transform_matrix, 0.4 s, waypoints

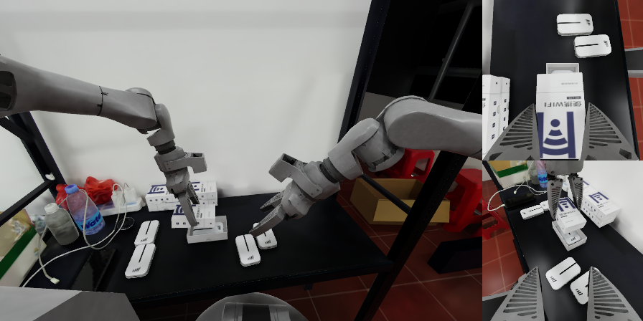R 176 -5 149, 20 58 -79, 95 -33 0, 89. L 262 213 90, -4 -24 -97, -99 -15 8, 93. Base. Camera -241 27 557, 89 4 -46, 5 -100 -1
right matrix: 0.257 0.945 0.202 0.176 0.748 -0.326 0.578 -0.005 0.612 0.002 -0.791 0.149; gripper: 0.089
left matrix: 0.167 -0.985 -0.040 0.262 -0.959 -0.153 -0.237 0.213 0.227 0.078 -0.971 0.090; gripper: 0.093
base: 0.000 0.000 0.000

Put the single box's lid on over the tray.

right matrix: 0.255 0.946 0.201 0.175 0.745 -0.325 0.582 -0.003 0.616 0.001 -0.788 0.151; gripper: 0.090
left matrix: 0.167 -0.985 -0.039 0.263 -0.959 -0.153 -0.237 0.209 0.228 0.077 -0.971 0.089; gripper: 0.089
